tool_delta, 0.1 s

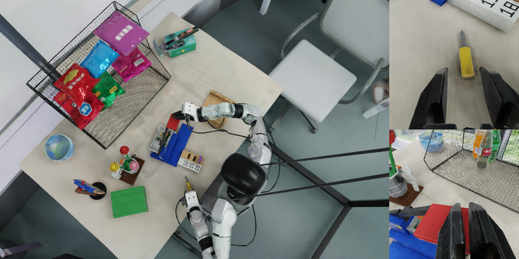R -84 1116 392, -94 33 3, 4 1 100, 7. L -20 1295 79, -22 60 77, 96 1 27, 30. Camera 1331, 0 96 28, 100 0 0

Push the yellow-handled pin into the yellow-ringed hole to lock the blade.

R500500500500500500499 L499505519506499494501
